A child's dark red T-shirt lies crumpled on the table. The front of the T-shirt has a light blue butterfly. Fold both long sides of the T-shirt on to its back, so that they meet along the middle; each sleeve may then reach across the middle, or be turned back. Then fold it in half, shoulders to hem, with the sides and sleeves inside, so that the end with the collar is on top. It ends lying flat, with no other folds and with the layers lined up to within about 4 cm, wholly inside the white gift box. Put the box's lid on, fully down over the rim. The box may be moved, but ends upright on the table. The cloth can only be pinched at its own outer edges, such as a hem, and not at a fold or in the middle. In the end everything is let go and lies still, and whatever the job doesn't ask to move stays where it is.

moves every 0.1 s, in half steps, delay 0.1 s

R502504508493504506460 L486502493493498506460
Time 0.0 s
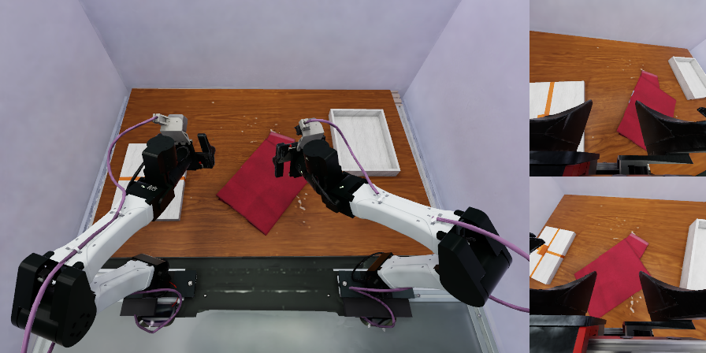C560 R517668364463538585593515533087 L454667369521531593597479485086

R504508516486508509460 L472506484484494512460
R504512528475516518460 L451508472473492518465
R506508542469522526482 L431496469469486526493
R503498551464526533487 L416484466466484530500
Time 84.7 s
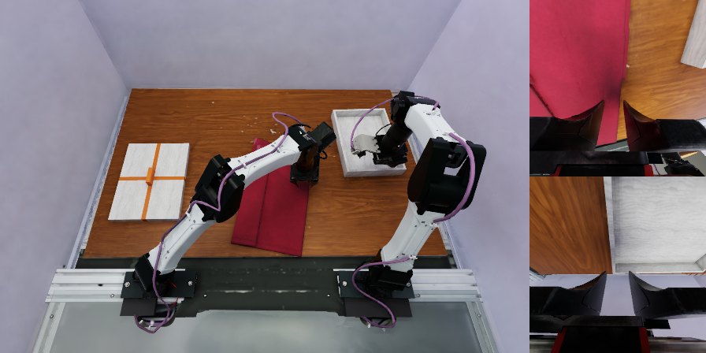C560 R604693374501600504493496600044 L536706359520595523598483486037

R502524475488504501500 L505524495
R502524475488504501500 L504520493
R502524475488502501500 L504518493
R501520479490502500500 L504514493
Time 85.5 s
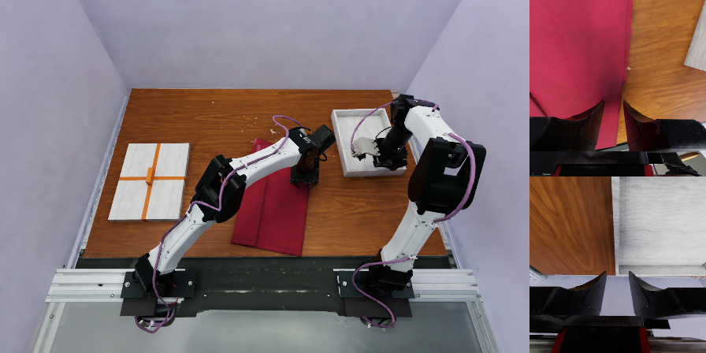C560 R604695372501600501494499600044 L537708359520595525598483486037

R499506496 L499506494
R500504498 L495506497
L491506498
L491506496
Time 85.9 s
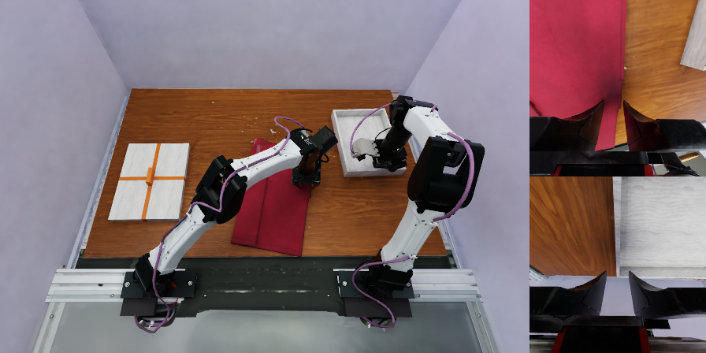C560 R604696371501600499494501600044 L538708359521595525597482486037

L491506496
L491506496
L491506496
L491504498
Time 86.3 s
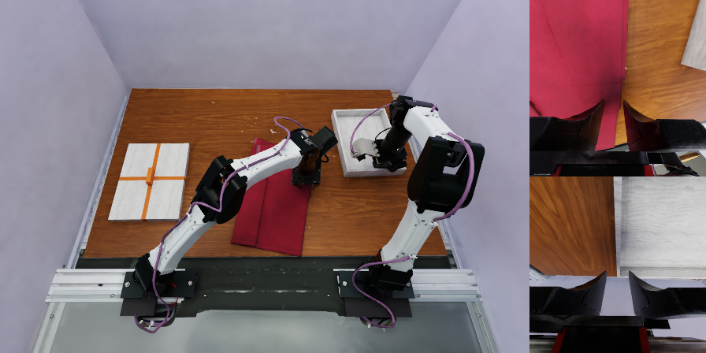C560 R604696371501600499494501600044 L538708359521595525597483486037

L491504498
L491504498
L493482497
L493462497
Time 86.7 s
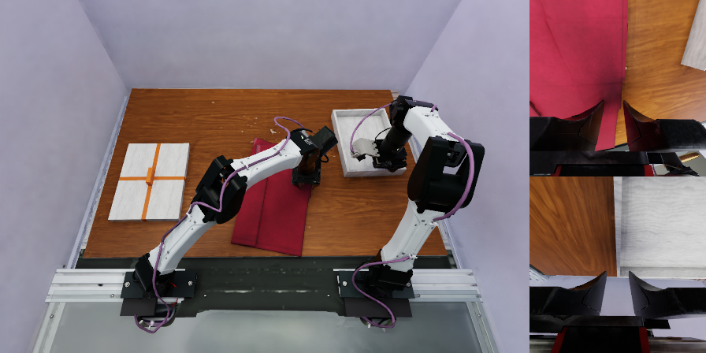C560 R604696371501600499494501600044 L538708359521595525597483486037

L503458497500500500500
L518458500505498495500
L523478501504498493500
L524492498504500493500
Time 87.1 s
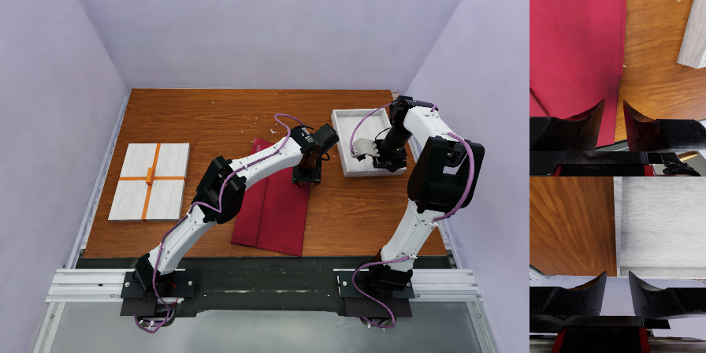C560 R604696371501600499494501600044 L538706358520595525598483487037

L521498501504500493500
L516504507504500493500
L512508507503500495500
L512504507503500493500
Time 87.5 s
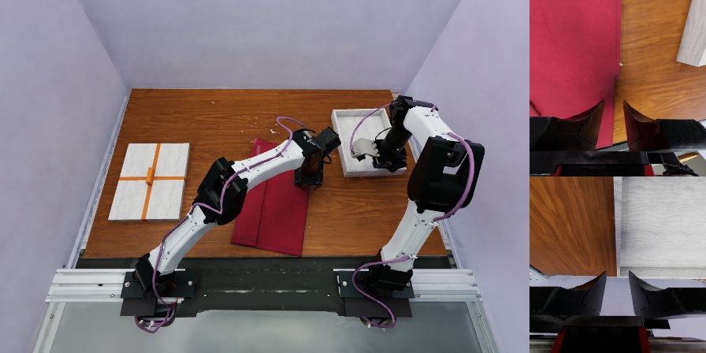C560 R604696371501600499494501600044 L539708357520595525598483487037

L512502509504500493500
L512506507503500493500
L507504504
L500504500
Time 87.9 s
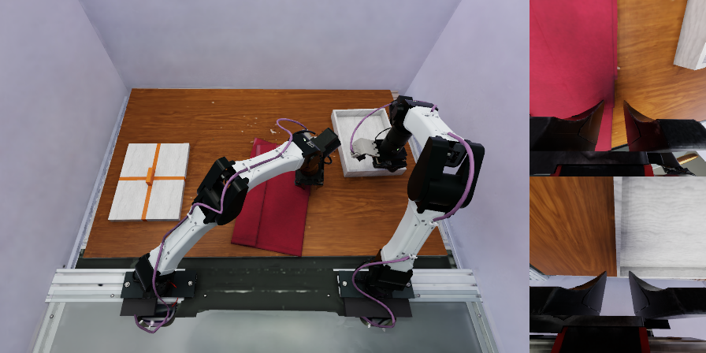C560 R604696371501600499494501600044 L542708359523593528597480486037

L495504497
L495504497
L493506496
L493504496
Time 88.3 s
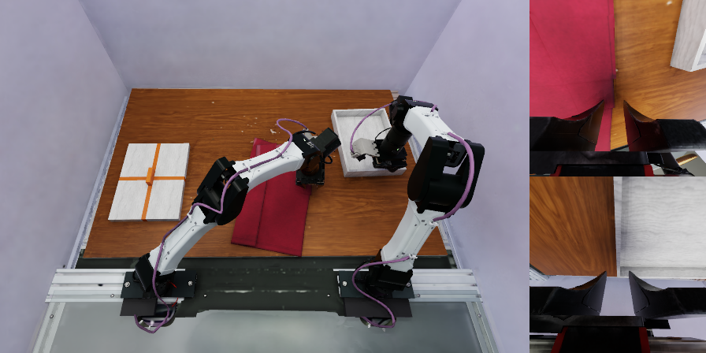C560 R604696371501600499494501600044 L542708359524593528597479486037

L493504496
L492504494
L492504494497500503464
L493506496497500503464
L493502496499500502476
L495500497499500502489
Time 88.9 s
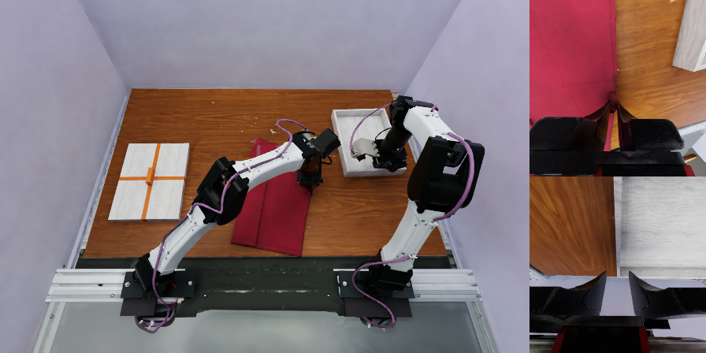C560 R604696371501600499494501600044 L542709359524593528597479487012

L495500497499500502489
L495500497499500502489
L496500499
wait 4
R500512500 L486476501500500500490
R500528500 L476452503500500498490
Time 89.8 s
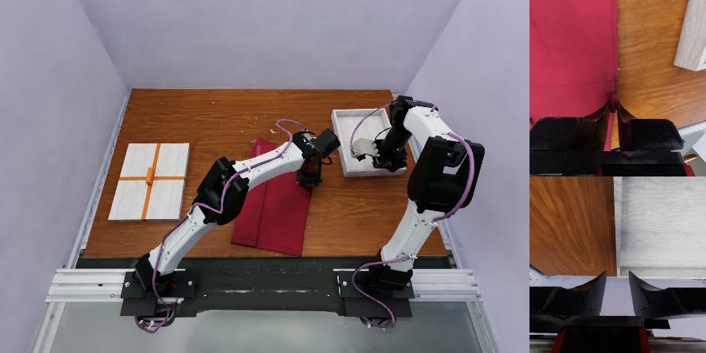C560 R604696371501600499494501600044 L541709358523593528597480487012

R500538500 L462426505
R499550496 L458402506499502494490
R499554494 L458378514502502489490
R499554494 L457360520505502485490
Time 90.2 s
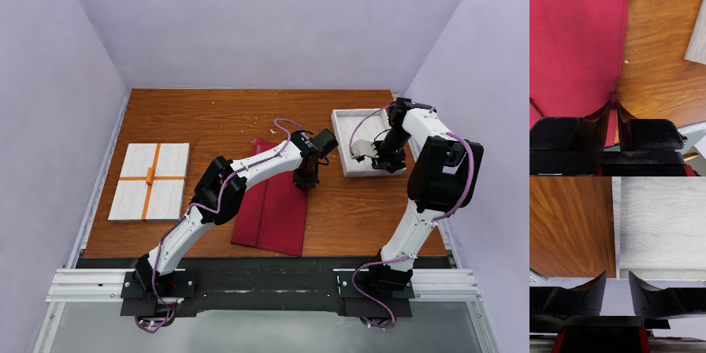C560 R604700371501600499494501600044 L536705357520595524598483488012

R499550496 L455356521505502485490
R500548498 L455364517505504485490
R500538498 L452372513503504485490
R499530496 L452370515504504483490
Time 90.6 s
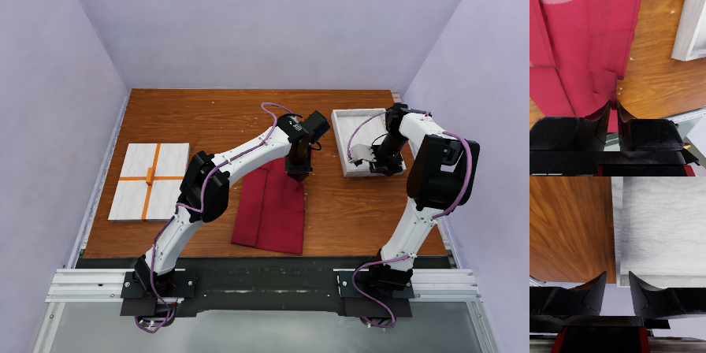C560 R604704371501600499494501600044 L530693359521595525598481489012

R499522494 L452368515506504482490
R498518492 L444370517508506480490
R498518490 L437376519508506480490
R498518490 L437388519508506480490
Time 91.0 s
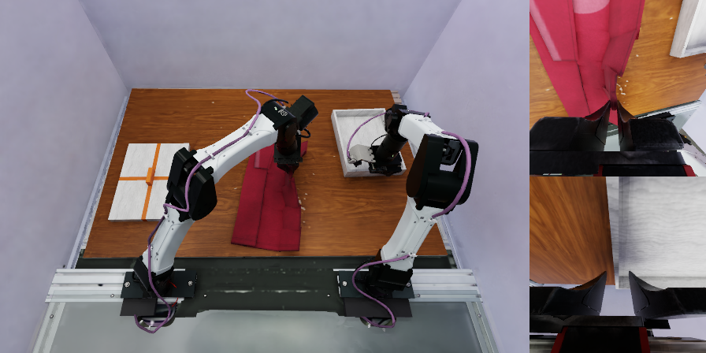C560 R604705372501600500494500600044 L521682360523595523597479490012

R498516492 L442418515506506472490
R499510496 L453446509504506464490
R498506500 L463470509502506456490
L480472521508506447490
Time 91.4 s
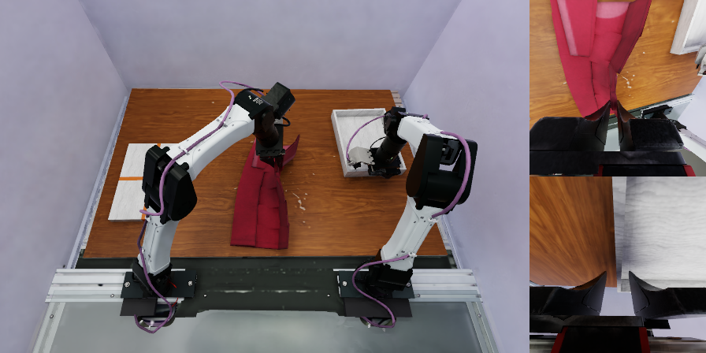C560 R604707371501600499494501600044 L508678360528594519596473493012

L493484530513508442490
L497496533515508441490
L506510534517508439490
L516516535518508436490
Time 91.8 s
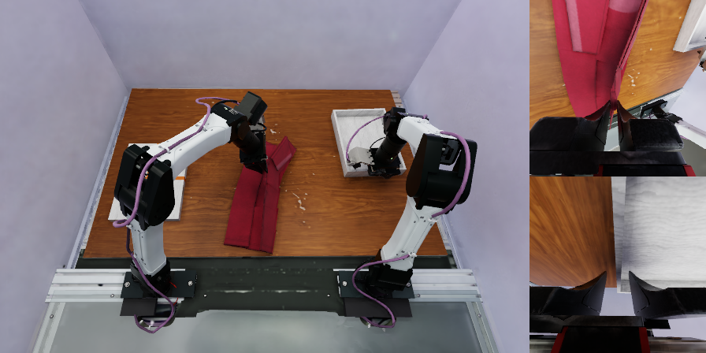C560 R604707371501600499494501600044 L502685359541590515591459498012

L525496537522508446490
L532484540524508445490
L537472543527508447490
L531480538523506448490
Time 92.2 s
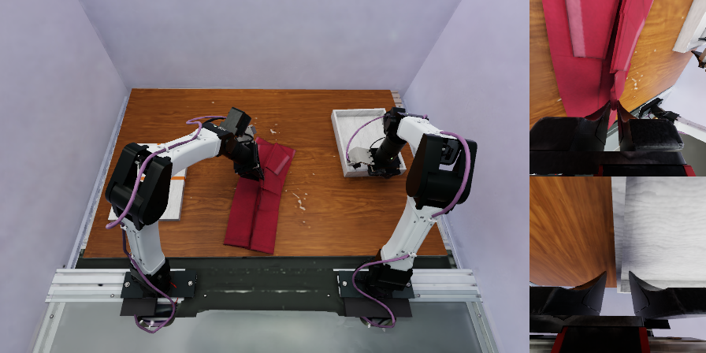C560 R604707371501600499494501600044 L500697359557581514582443499012

L525472535521504456490
L525468535520504461490
L524468533518504463490
L521474530515504466490
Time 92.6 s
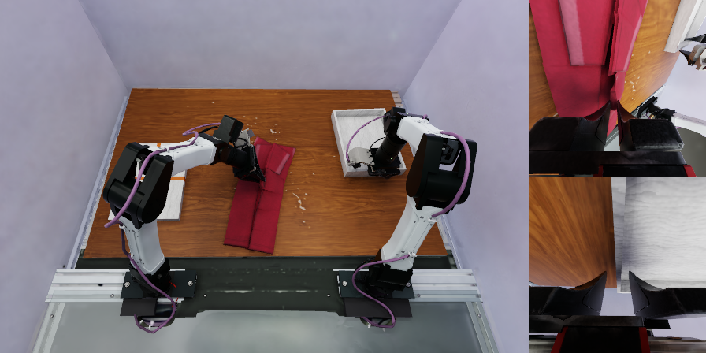C560 R604707371501600499495501600044 L501699360566573517574433497011

L516480527514504470490
L516484527512504473490
L516488523510504473490
L513492522508504473490
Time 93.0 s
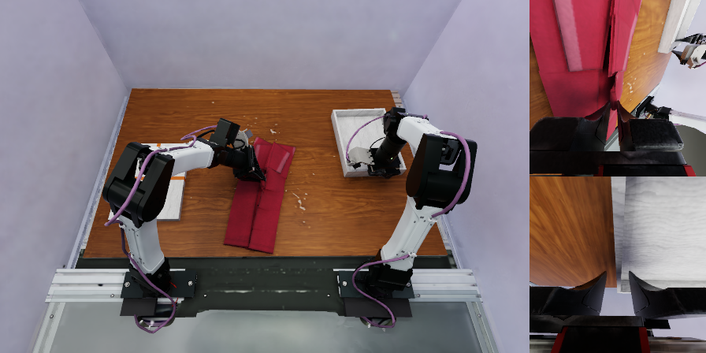C560 R604707371501600499495501600044 L502701361571568517570428497011

L513488522509504475490
L513480522510504479490
L513474522512504481490
L513472520510504483490
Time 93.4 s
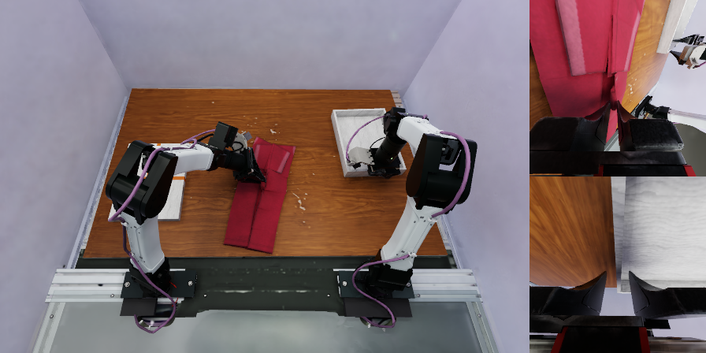C560 R604707371501600499495501600044 L502703361573566517567426498011

L510474518511504485490
L510474518509504486490
L508478517509504488490
L505482513508502492490
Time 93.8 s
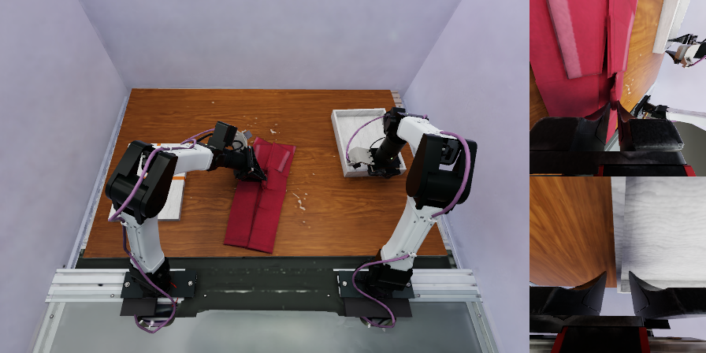C560 R604707371501600499495501600044 L502701363576562518564423495011

L504488509505502495490
L503494505
L503496503
L501498504
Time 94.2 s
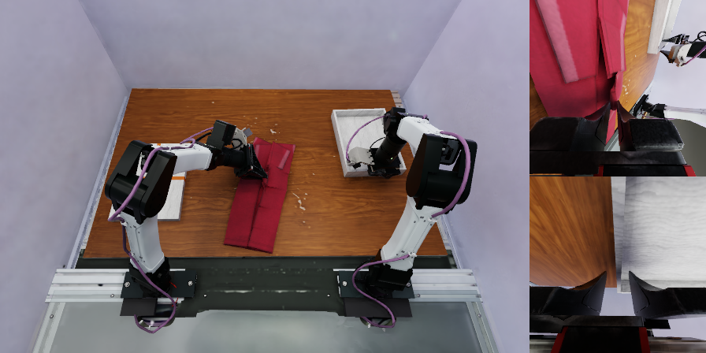C560 R604707371501600499495501600044 L503700363578560518561421493011

L501498504
L501498504
L501498504
L501498504
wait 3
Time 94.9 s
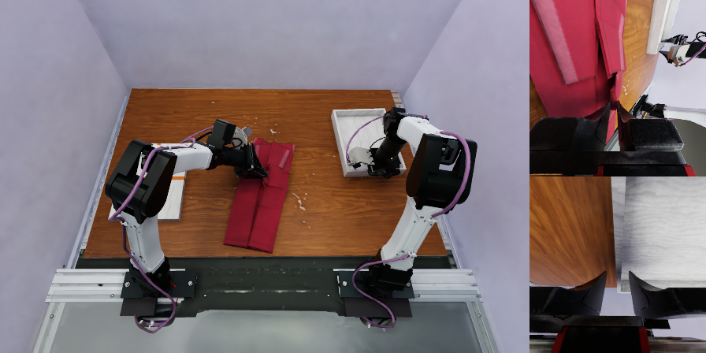C560 R604707371501600499495501600044 L503699364578559519561421493011

hold
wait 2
L498502499500498502526
L498502499500498502526
L498502499500500502523
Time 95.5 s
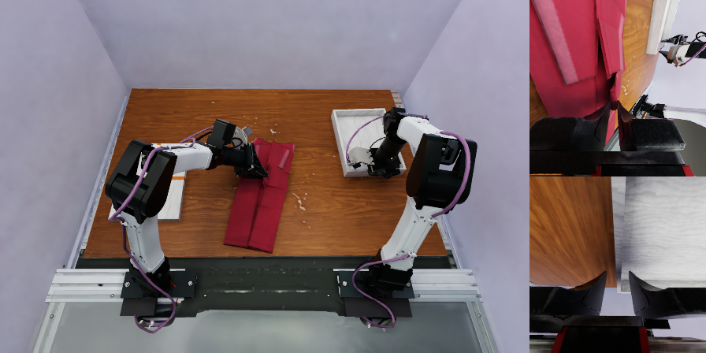C560 R604707371501600499495501600044 L503699364578559519561421493023

hold
hold
hold
hold
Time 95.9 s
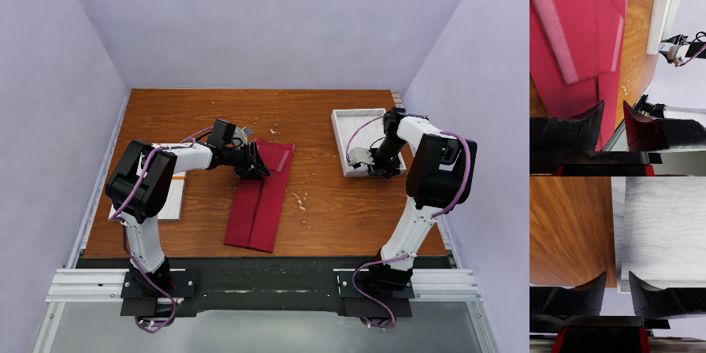C560 R604707371501600499495501600044 L503699364578559519561421493036

L487478495
L473452492
L464434479503508503500
L460416470512516506500
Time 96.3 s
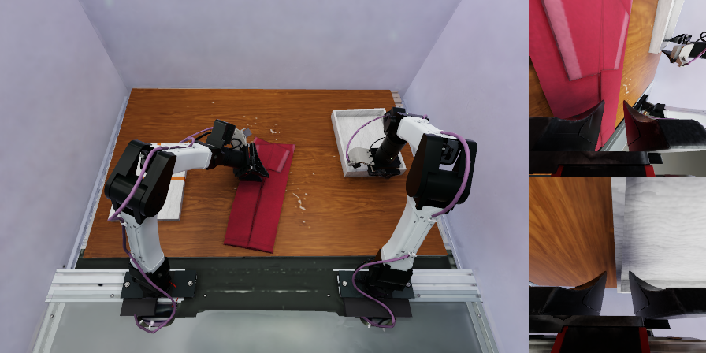C560 R604707371501600499495501600044 L501699363577562517563423495036

L473424461519530510500
L482446449520540514500
L488472439519548518500
L490490430517552521500
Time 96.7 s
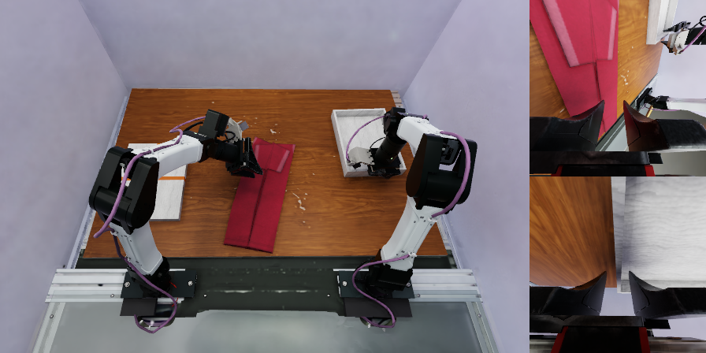C560 R604707371501600499495501600044 L496690360575565514566427483036

L493492426518554523500
L495488427522554524500
L494486430524554523500
L491486432524554523500
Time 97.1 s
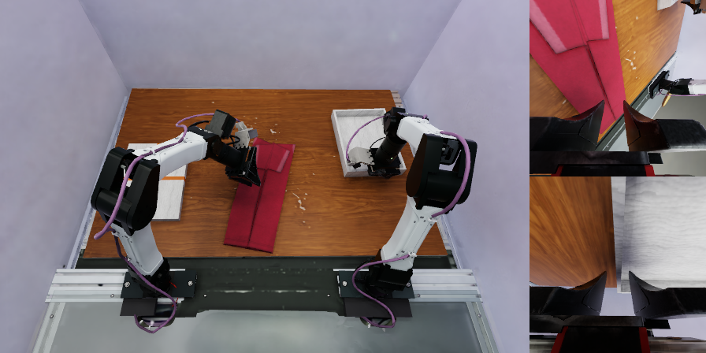C560 R604707371501600499495501600044 L495692350568573500567437461036

L489486435524552523500
L489486437524552523500
L488486437524552523500
L488486439524552523500
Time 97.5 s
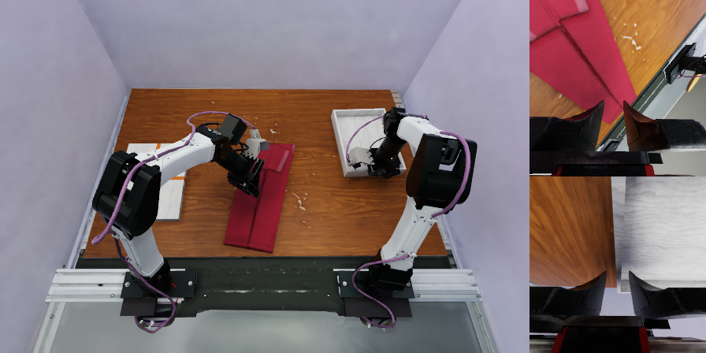C560 R604707371501600499495501600044 L494693341558581491562449440036

L487484442523552521500
L487486442523550521500
L485486442524550523500
L485486442524550523500
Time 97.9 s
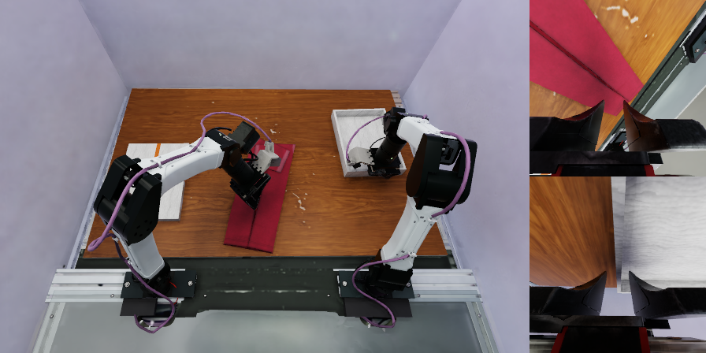C560 R604707371501600499495501600044 L493693333546588487550462422036

L483488442522550524500
L483488442522550524500
L481490445522548524500
L481490443522548524500
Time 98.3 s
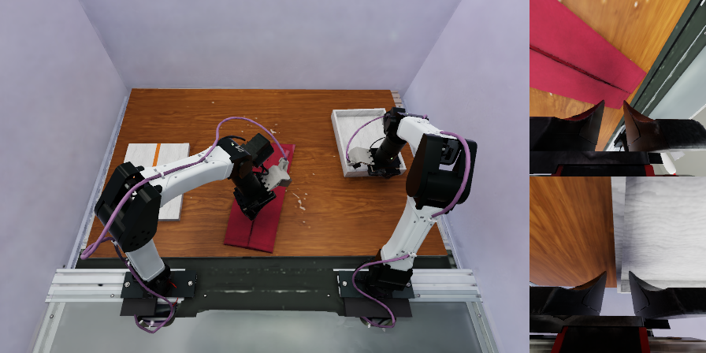C560 R604707371501600499495501600044 L493693326534593486535474410036

L479490443520548524500
L474494442520548526500
L472496443519548528500
L468498442519546528500
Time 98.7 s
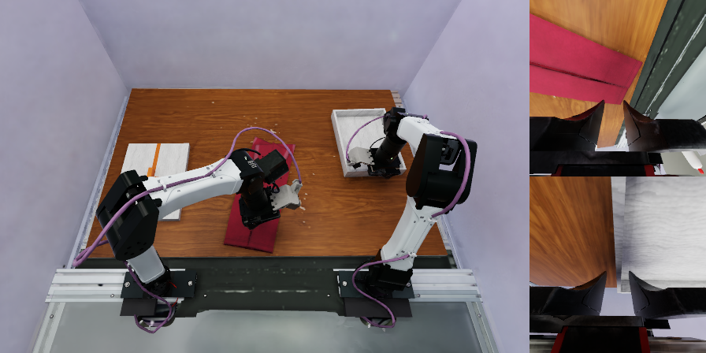C560 R604707371501600499495501600044 L493693319522597489514486402036

L467502444519546528500
L466504448519546528500
L467514454518540527500
L469524462516532523500
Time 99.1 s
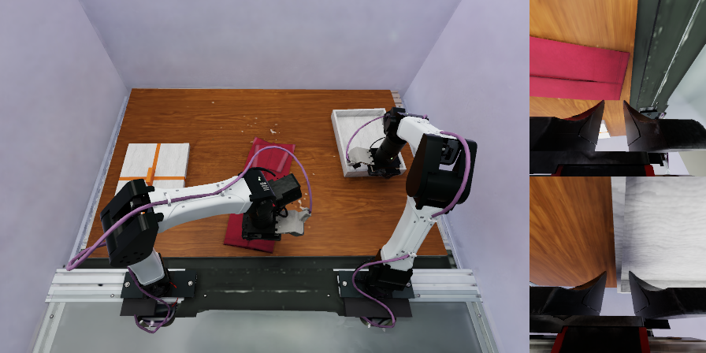C560 R604707371501600499495501600044 L492693310507600496489497401036

L469542474510520518500
L475552487507510511500
L483544496503504505500
L491544498
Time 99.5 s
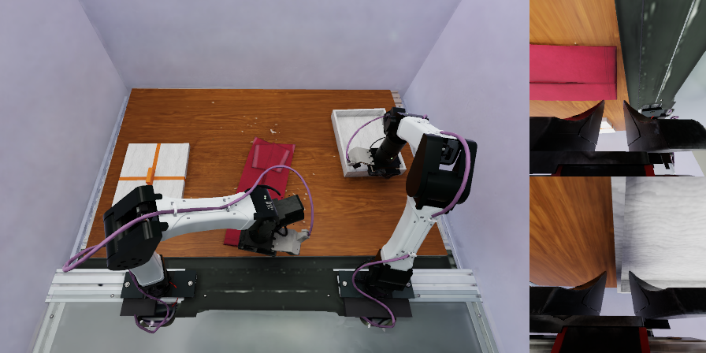C560 R604707371501600499495501600044 L489698306500600498481499402036

L497542497
L495538495
L490536494499504506500
L491534496499504506500
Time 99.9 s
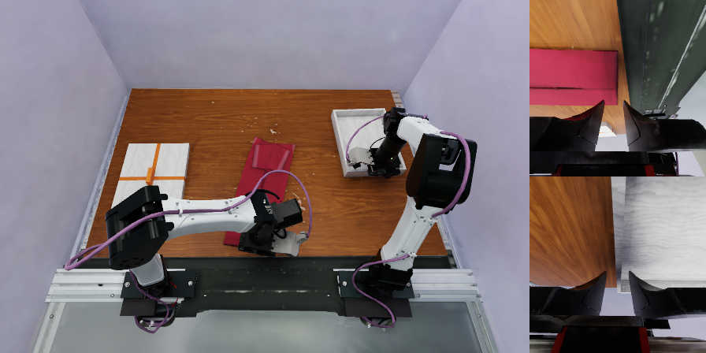C560 R604707371501600499495501600044 L489703307501600500481500402036

L490528494499504506500
L488530493499502506500
L486528493499502506500
L486528493499502506500
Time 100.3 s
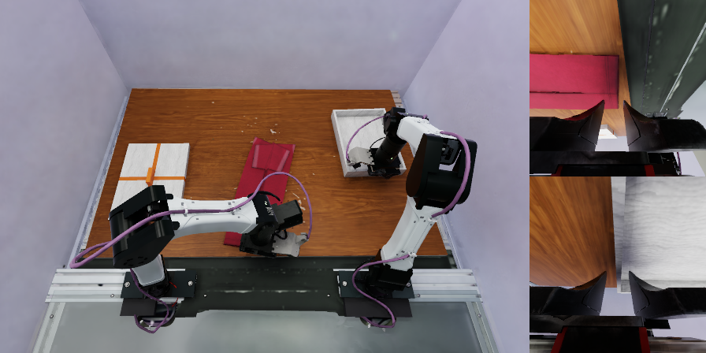C560 R604707371501600499495501600044 L490705307502600500481500402036

L486530493499502506500
L486532491499502506500
L486528493499502506500
L486524493499502506500
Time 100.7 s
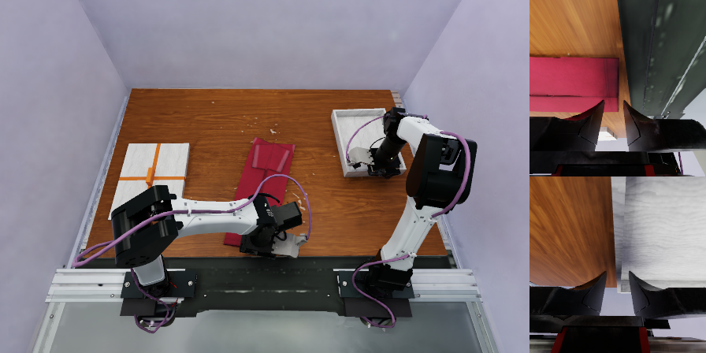C560 R604707371501600499495501600044 L490708307502600500481500402036

L486518493499502506500
L486516491499502506500
L484514491499502506500
L484514491497502507500
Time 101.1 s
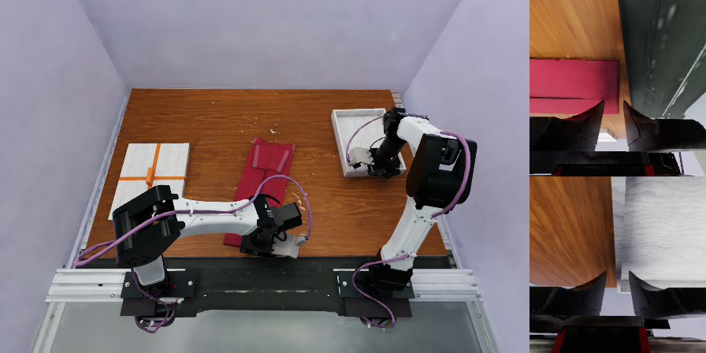C560 R604707371501600499495501600044 L490708307502600500481501402036

L486512493497502507500
L491508496
L493504496
L493504496
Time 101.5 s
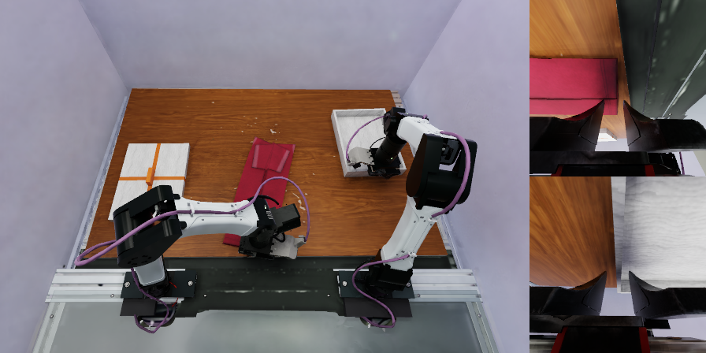C560 R604707371501600499495501600044 L489709307501600500480500402036

L493504496
L495504497
L495504497
L495504497
L497504497
L497504497
L495504497
L496502499
L497502497
R500498500500500500460 L497502497499498502464
R500498500500500500460 L497500495499498502464
